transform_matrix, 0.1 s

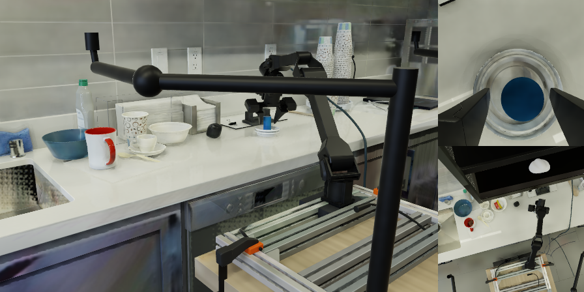R 489 -216 54, 33 -15 -93, -41 -91 0, 53. Camera -594 855 397, 76 -59 -28, -61 -79 0
matrix: 0.853 -0.406 0.329 0.489 -0.377 -0.914 -0.150 -0.216 0.362 0.004 -0.932 0.054; gripper: 0.053

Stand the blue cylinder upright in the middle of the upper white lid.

matrix: 0.853 -0.406 0.327 0.489 -0.378 -0.914 -0.148 -0.215 0.359 0.003 -0.933 0.054; gripper: 0.050
